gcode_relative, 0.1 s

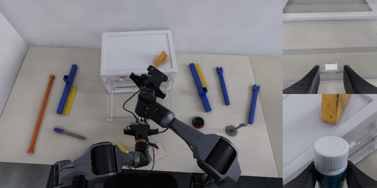R 394 -19 248, 78 -6 -63, -37 -85 -38, 36. L 266 7 40, 88 5 -47, 6 -100 0, 29. Camera 10 -6 937, 41 2 -91, 5 -100 0

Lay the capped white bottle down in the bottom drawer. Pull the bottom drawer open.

T1 G91 G1 X-2.2 Y-2.8 Z-8.5 A2.1 B2.5 C-1.9 S0.0
T2 G91 G1 X-0.5 Y-0.8 Z-0.2 A0.0 B0.0 C-0.1 S45.8
